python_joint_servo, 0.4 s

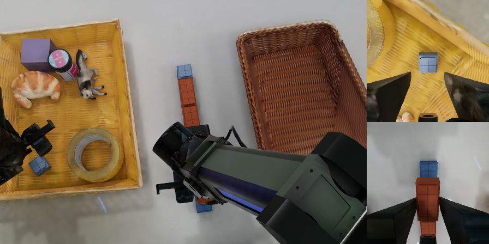R joints 31 125 58 -22 1 40, 262 -76 73, -1 -1 -100, 11 99 -1, 31. L joints -4 139 81 -32 1 -25, 396 245 67, -1 0 -100, -40 92 1, 46. Camera 210 -22 802, 25 -6 -97, -24 -97 0
right.servo_j([0.547, 2.184, 1.006, -0.388, 0.013, 0.700])
right.gripper.move(0.031)
left.servo_j([-0.067, 2.426, 1.421, -0.551, 0.012, -0.429])
left.gripper.move(0.046)

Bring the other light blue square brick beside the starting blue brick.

right.servo_j([0.551, 2.248, 1.011, -0.323, 0.019, 0.695])
right.gripper.move(0.000)
left.servo_j([-0.068, 2.452, 1.419, -0.528, 0.015, -0.427])
